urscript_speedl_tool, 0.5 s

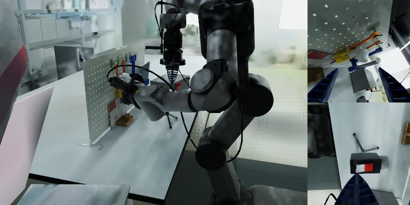R 91 346 1260, 0 100 -1, -96 0 28, 0. L -118 327 1136, -37 1 93, 42 -89 18, 77. Camera 575, 0 34 94, 100 0 0

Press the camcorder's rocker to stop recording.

speedl(in_tool([-0.001, 0.000, 0.058, 0.00, 0.00, 0.00]), a=5) # right
rq_move(254) # right
speedl(in_tool([0.000, 0.000, 0.000, 0.00, 0.00, 0.00]), a=5) # left
rq_move(60) # left
